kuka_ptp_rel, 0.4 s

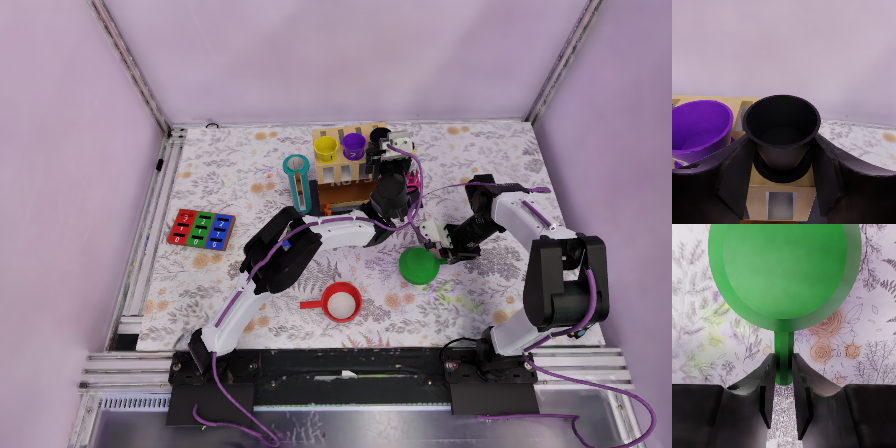R joints 4 89 56 -60 -28 -97, 244 -242 72, -8 46 -89, 98 17 1, 16. L joints -54 135 96 58 -61 15, 466 -78 233, 98 14 16, 14 -99 3, 47. Camera -180 15 967, 50 2 -86, 0 -100 -2

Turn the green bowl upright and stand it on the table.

R: GRIP(0.2)
L: PTP_REL {A1 0.01, A2 -0.36, A3 0.29, A4 -0.86, A5 0.40, A6 -0.13}
L: GRIP(62.0)
